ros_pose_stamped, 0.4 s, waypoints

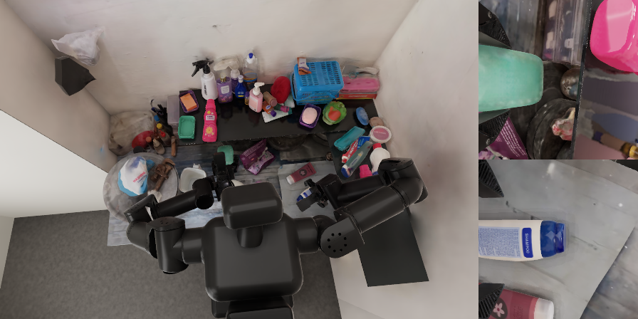R 223 -357 67, 18 -5 -98, 88 46 14, 99. L 411 69 190, 76 -4 -65, 4 -99 10, 78. Camera -34 20 1391, 34 -1 -94, -8 -100 -2
right_pose: {position: {x: 0.2229, y: -0.3568, z: 0.0669}, orientation: {x: 0.519, y: 0.850, z: 0.024, w: 0.092}}
right_gripper: {position: 0.0986}
left_pose: {position: {x: 0.4106, y: 0.0687, z: 0.1900}, orientation: {x: 0.908, y: 0.037, z: 0.416, w: 0.038}}
left_gripper: {position: 0.0776}

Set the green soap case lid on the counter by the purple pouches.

right_pose: {position: {x: 0.2232, y: -0.3570, z: 0.0670}, orientation: {x: 0.519, y: 0.850, z: 0.020, w: 0.091}}
right_gripper: {position: 0.0980}
left_pose: {position: {x: 0.4151, y: 0.0670, z: 0.0761}, orientation: {x: 0.911, y: 0.039, z: 0.409, w: 0.032}}
left_gripper: {position: 0.0367}
